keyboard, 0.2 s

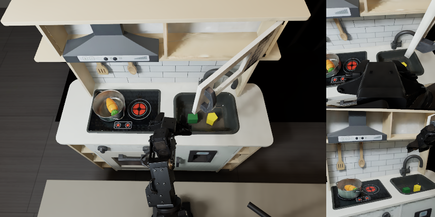R 3 476 216, 14 55 82, 99 -2 -16, 39. Camera 736, -3 89 46, 100 4 0

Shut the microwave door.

> d21 r13 s16 i3 e4 l1
